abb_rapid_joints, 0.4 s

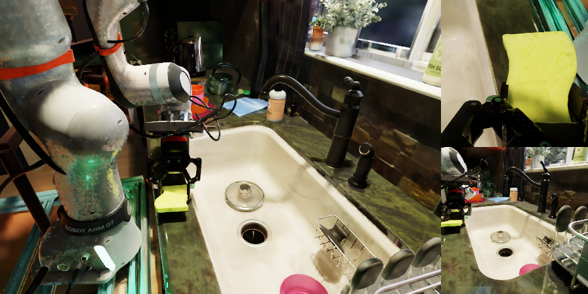R joints 38 -8 10 -168 -23 119 -13, 155 54 17, -14 -69 -71, -98 19 1, 68. Camera 163 -428 454, 19 83 -52, 97 -23 0
MoveAbsJ [37.9,-7.9,10.3,-168.4,-23.5,119.4,-13.5], vmax, fine, tool0;
g_MoveTo 68.1;

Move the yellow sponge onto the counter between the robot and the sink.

MoveAbsJ [37.9,-8.5,10.4,-168.6,-23.3,119.4,-13.7], vmax, fine, tool0;
g_MoveTo 88.8;
